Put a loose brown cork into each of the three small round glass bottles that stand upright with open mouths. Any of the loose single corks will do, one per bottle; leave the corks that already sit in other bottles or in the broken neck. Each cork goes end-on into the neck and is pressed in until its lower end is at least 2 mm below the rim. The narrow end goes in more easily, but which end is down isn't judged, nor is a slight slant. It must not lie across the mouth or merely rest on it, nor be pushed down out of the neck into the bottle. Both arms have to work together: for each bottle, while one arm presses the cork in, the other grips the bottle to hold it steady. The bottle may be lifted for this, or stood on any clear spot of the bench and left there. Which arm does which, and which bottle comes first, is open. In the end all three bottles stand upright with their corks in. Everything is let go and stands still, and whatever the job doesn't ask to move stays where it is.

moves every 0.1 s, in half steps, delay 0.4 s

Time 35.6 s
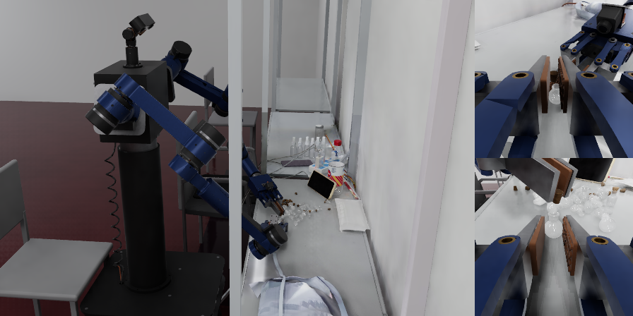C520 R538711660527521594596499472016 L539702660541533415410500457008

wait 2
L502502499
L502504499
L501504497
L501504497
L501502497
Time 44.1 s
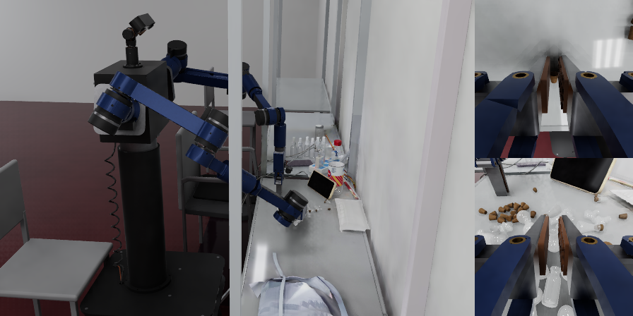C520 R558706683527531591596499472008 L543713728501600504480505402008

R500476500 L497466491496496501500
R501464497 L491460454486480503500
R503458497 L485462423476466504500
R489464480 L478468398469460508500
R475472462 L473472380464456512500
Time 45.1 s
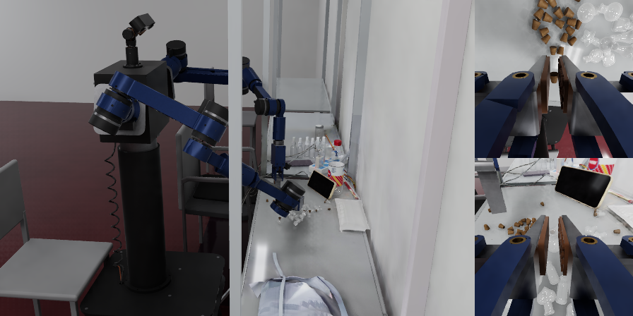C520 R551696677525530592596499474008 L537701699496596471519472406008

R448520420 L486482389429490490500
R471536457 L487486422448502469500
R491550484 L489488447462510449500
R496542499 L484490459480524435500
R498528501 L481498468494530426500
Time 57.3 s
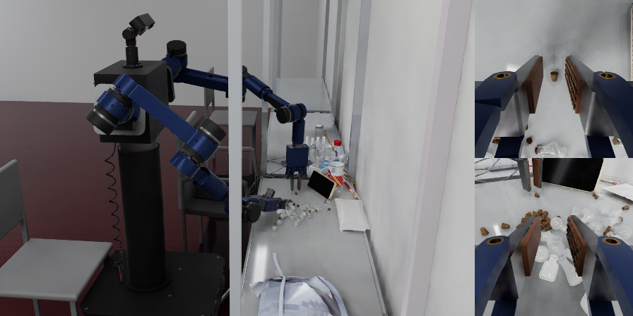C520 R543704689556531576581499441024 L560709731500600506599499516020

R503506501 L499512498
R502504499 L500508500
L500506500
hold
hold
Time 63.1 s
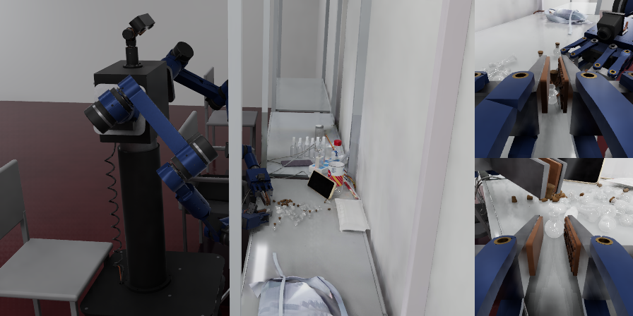C520 R528711679558521579581499441017 L528701680520526406402500479008

R500500500500500500506 L506514498
L504514499
L500510500
L500504500
hold
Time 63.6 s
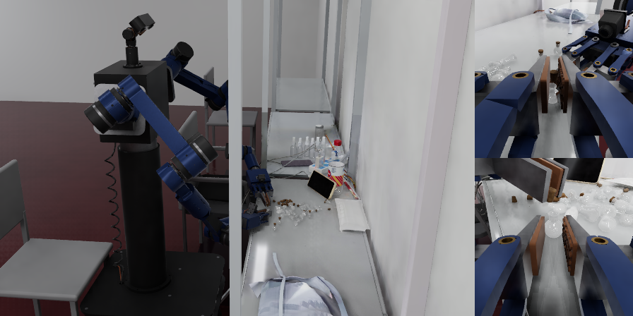C520 R528711679558521579581499441016 L529702680520526406402500479008

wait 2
L500502500
L501504497
L501504497
L501504497
L501504497
hold
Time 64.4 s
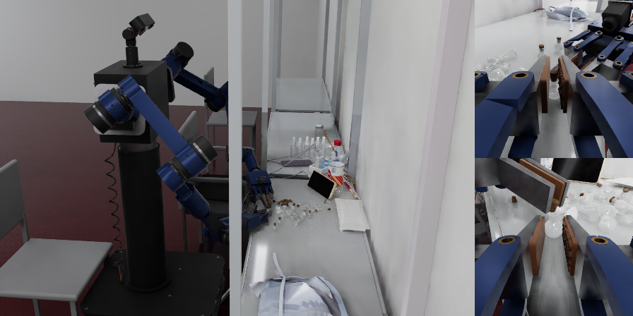C520 R528711679558521579581499441016 L529704679520526406402500479008

L499502498496500499500
L499502498493500498500
L498504501488500496500
L499502503484500495500
L497506503482500497500
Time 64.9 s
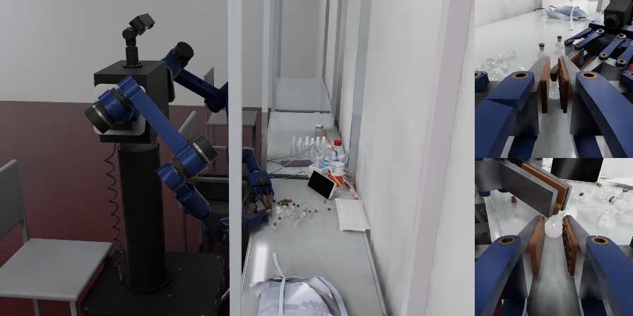C520 R528711679558521579581499441016 L529704679520525405402500479008

L497506503482500497500
L496506501491500499500
L497504499
hold
hold
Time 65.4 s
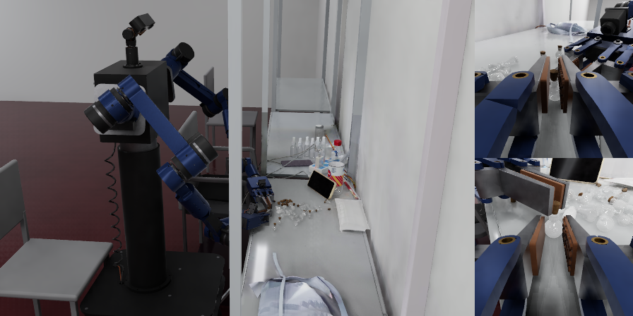C520 R528711679558521579581499441016 L529704679521509403402501479008

L500500500500500500514
L498500501500500500508
L500490500502502499500
L500480500504500501500
L499486503504500501495
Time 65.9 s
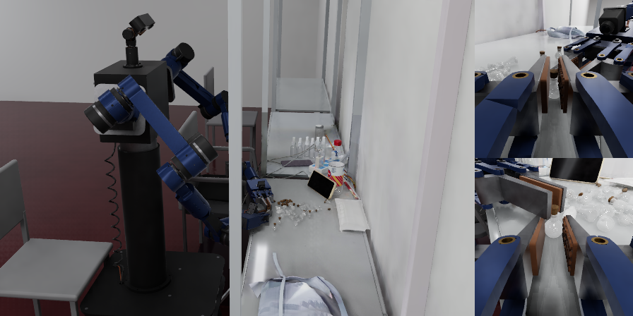C520 R528711679558521579581499441016 L529705679521509403402501479013

L499494504504500501495
L501506504504500501494
L501512502504500501495
L500512500
L499508498
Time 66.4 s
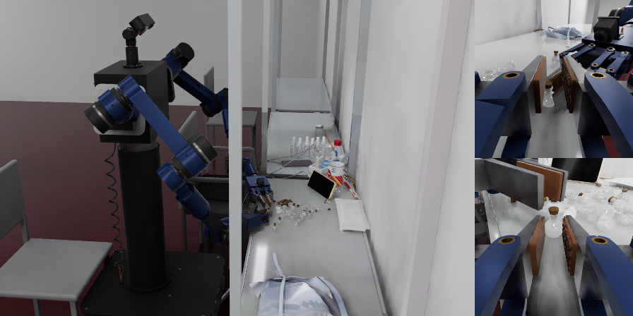C520 R528711679558521579581499441016 L528703680521513403402501479011

L500506500
hold
hold
hold
L497486505500500500505
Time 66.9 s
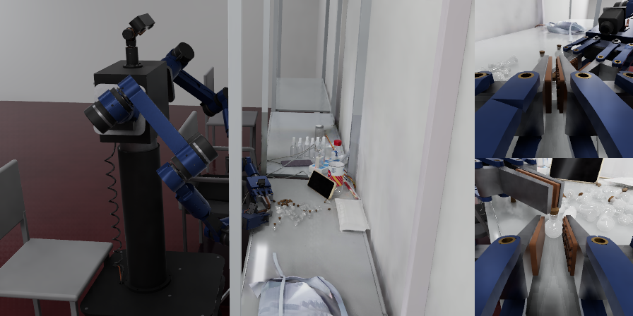C520 R528711679558521579581499441016 L529704680520514403402501480003

L497472509500500500505
R500500500502500499514 L497458522500500500510
R500500500502500499513 L496446533500500500509
R499488498501500502510 L497448535500500500511
R499476496 L497454535500500500507
R496466495 L496468527500500500507
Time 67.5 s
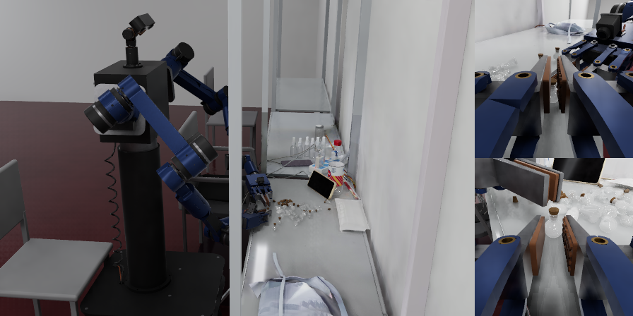C520 R528711679558521579581499441019 L527700682520514403402501480008

R495460491 L497478518
R491460484 L499488509
R486466477 L501496504
R489476478
R492482484
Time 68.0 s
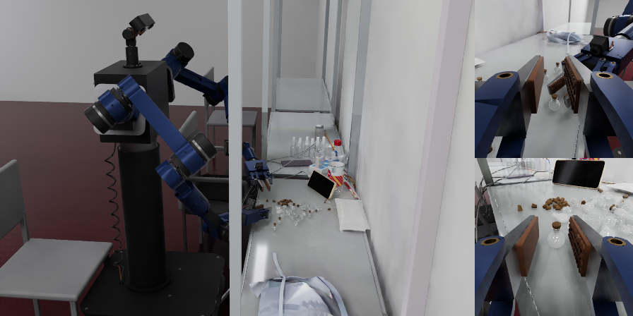C520 R526705679557521579581500442028 L526689689520514403402500480021

R496490493
R499498496
hold
hold
hold
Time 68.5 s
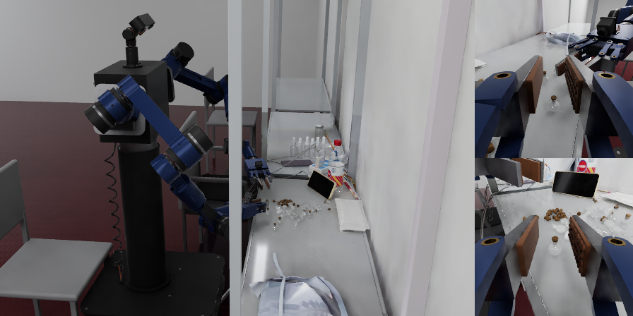C520 R524698675557521579581500442028 L526689689520514403402500480021

hold
hold
hold
hold
hold
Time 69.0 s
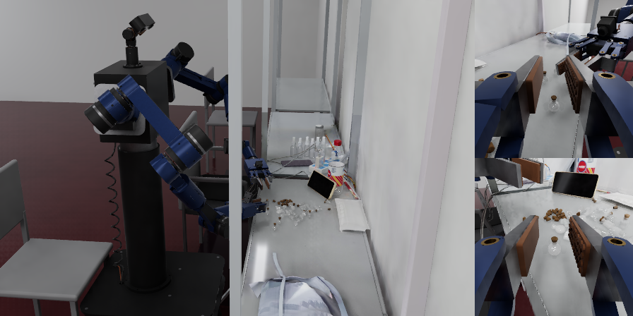C520 R524698675557521579581500442028 L526689689520514403402500480021

hold
hold
hold
hold
hold
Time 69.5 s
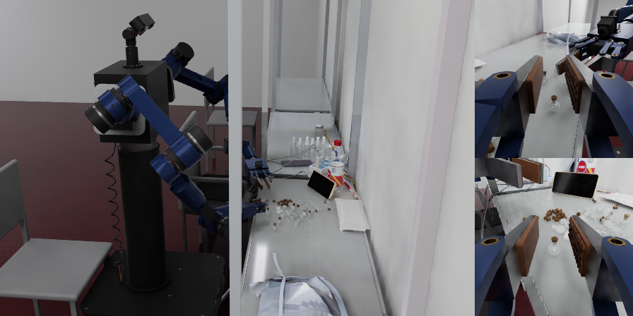C520 R524698675557521579581500442028 L526689689520514403402500480021

done
